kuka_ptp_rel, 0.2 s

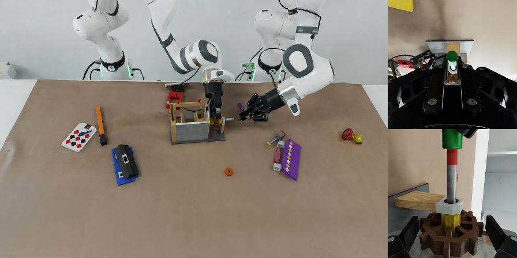R joints 42 23 20 -122 -106 119 50, 451 90 69, 92 7 -38, 38 2 92, 88. L joints -24 -7 12 -147 -68 129 -51, 430 198 87, 6 -75 -66, 100 8 0, 17. Camera 1073 -34 853, -60 3 -80, 2 100 3

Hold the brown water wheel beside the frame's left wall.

L: PTP_REL {A1 -0.35, A2 0.05, A3 -0.44, A4 0.13, A5 -0.45, A6 0.41, A7 -0.30}
L: GRIP(0.1)
